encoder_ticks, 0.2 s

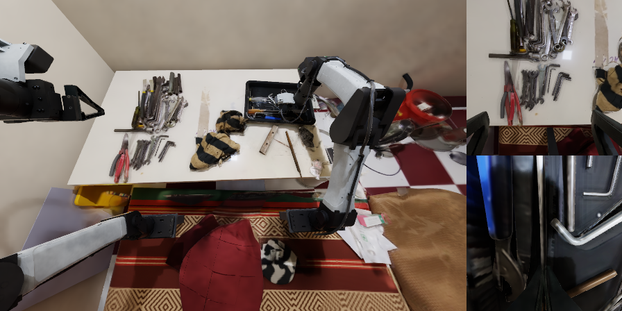R joints 1 142 125 -71 -5 -87, 491 -300 32, 5 9 -100, 100 -3 5, 3. L joints 13 78 99 -83 6 11, 281 367 308, 48 0 -88, 1 -100 1, 98. Camera 55 4 562, 37 -3 -93, -3 -100 1
2056,3658,3476,1241,1992,1053,3,2196,2934,3174,1099,2120,2173,98

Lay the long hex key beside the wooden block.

2069,3615,3585,1142,1997,1080,0,2196,2934,3174,1099,2120,2173,98
